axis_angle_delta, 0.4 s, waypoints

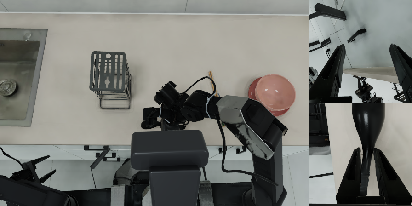R 250 -15 71, 3 34 -94, 100 -7 1, 13. L 136 435 -82, 53 -61 -59, 85 36 39, 56. Camera 28 32 939, 33 -2 -94, -3 -100 1

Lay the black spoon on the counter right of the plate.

right position: 0.9 -5.6 2.5; rotation: 0.00 0.02 -1.00 8.3; gripper: 0.0
left position: 0.0 0.0 0.0
